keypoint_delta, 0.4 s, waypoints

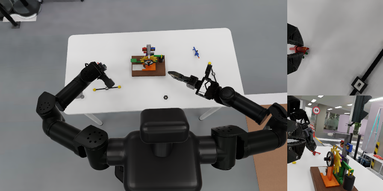R 142 1047 466, -86 15 48, 22 97 9, 0. L -291 1211 569, -9 89 45, -76 23 -61, 13. Camera 1250, -1 95 30, 100 1 0

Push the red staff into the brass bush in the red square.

L501501500511496509491502492
